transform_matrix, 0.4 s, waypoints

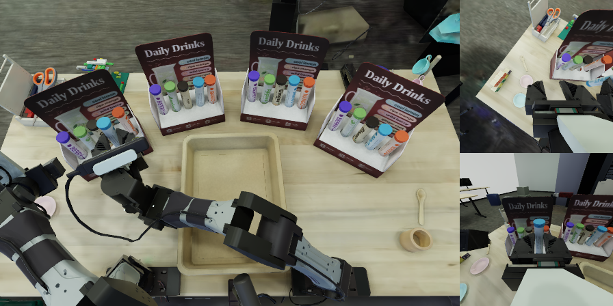R 342 317 206, 88 47 -7, 47 -88 -1, 25. L 235 479 208, 59 37 -71, 53 -85 0, 50. Camera -13 3 844, 43 1 -90, 0 -100 -2
right matrix: 0.066 0.469 0.881 0.342 0.024 -0.883 0.468 0.317 0.998 -0.010 -0.070 0.206; gripper: 0.025
left matrix: 0.604 0.531 0.594 0.235 0.377 -0.847 0.374 0.479 0.702 -0.002 -0.712 0.208; gripper: 0.050

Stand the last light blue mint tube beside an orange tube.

right matrix: -0.011 0.435 0.900 0.388 -0.026 -0.900 0.435 0.346 1.000 -0.018 0.021 0.173; gripper: 0.010
left matrix: 0.604 0.532 0.593 0.235 0.378 -0.847 0.375 0.479 0.702 -0.002 -0.712 0.209
